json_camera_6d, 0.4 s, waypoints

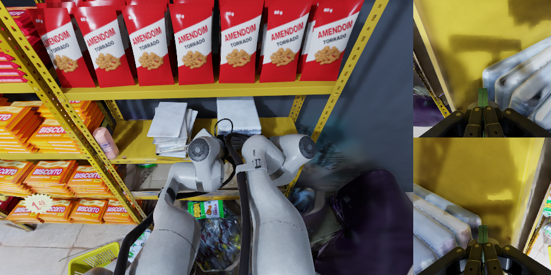R 207 54 924, -26 7 96, 1 100 -7, 0. L 85 55 925, 32 6 95, -2 -100 7, 0. Camera 752, -3 -66 -75
{"right": {"position": [0.207, 0.054, 0.924], "rotation": [0.966, 0.009, 0.258, 0.009, 0.997, -0.071], "gripper": 0.000}, "left": {"position": [0.085, 0.055, 0.925], "rotation": [-0.948, 0.043, 0.316, -0.022, -0.997, 0.067], "gripper": 0.000}}

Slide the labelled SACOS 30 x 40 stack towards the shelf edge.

{"right": {"position": [0.211, 0.037, 0.939], "rotation": [0.966, 0.009, 0.259, 0.009, 0.998, -0.067], "gripper": 0.000}, "left": {"position": [0.089, 0.037, 0.939], "rotation": [-0.948, 0.041, 0.315, -0.023, -0.998, 0.061], "gripper": 0.000}}
